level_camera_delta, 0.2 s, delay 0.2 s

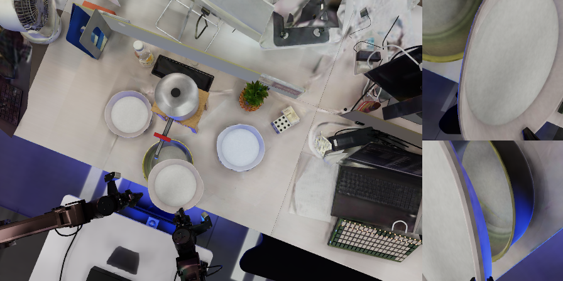R -110 1321 -177, -18 72 67, 17 70 -70, 3. L -261 1273 -118, 67 72 20, 69 -70 21, 31. Camera 1514, 0 100 7, 100 0 0

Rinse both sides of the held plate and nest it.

R500500500500500500497 L536550508500500500501
